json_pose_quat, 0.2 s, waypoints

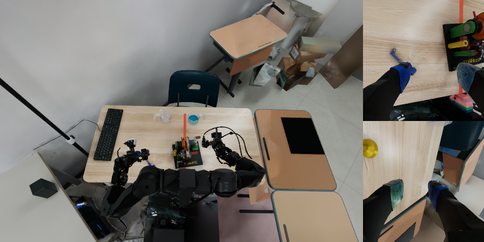R 357 -188 175, 76 1 -65, 64 14 75, 29. L 219 242 210, 57 -34 -75, -1 -91 41, 54. Camera -172 31 1268, 50 0 -87, 3 -100 2
{"right": {"position": [0.357, -0.188, 0.175], "rotation": [0.311, 0.594, 0.687, 0.278], "gripper": 0.029}, "left": {"position": [0.219, 0.242, 0.210], "rotation": [0.202, 0.934, 0.057, 0.290], "gripper": 0.054}}

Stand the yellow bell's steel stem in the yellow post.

{"right": {"position": [0.338, -0.191, 0.164], "rotation": [0.313, 0.533, 0.749, 0.238]}, "left": {"gripper": 0.055}}
